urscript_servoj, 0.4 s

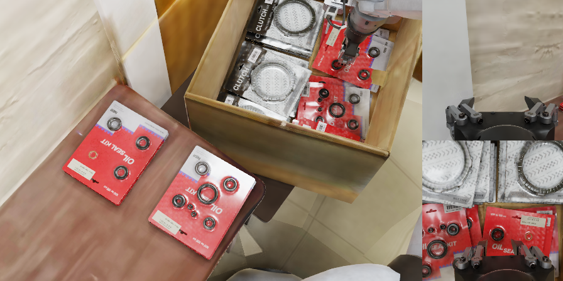R joints -120 -36 31 78 81 -24 -28, 412 -581 -109, 8 -10 -99, 57 -81 13, 44. L joints 99 -63 -73 -134 -41 34 21, 421 341 152, 94 -23 -27, -24 -97 1, 90. Camera 148 32 857, 28 -22 -94, -61 -79 0
servoj([-2.0877, -0.6239, 0.5360, 1.3637, 1.4061, -0.4224, -0.4967]) # right
rq_move(130) # right
servoj([1.7333, -1.0952, -1.2690, -2.3464, -0.7109, 0.5966, 0.3602]) # left
rq_move(0) # left

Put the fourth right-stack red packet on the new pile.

servoj([-2.2508, -0.6645, 0.5934, 1.2726, 1.4650, -0.3648, -0.4979]) # right
rq_move(128) # right
